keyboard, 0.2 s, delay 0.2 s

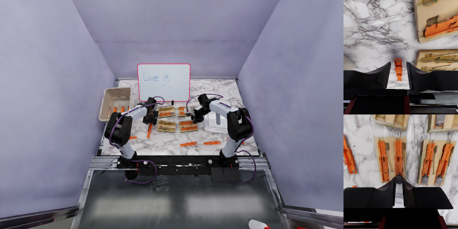R 167 912 463, -55 83 -7, -12 1 99, 19. L -160 935 455, 3 97 24, 99 0 -15, 51. Camera 957, 0 87 49, 100 0 0

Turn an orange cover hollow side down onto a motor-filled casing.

R> x19 L> d1 f1 x1
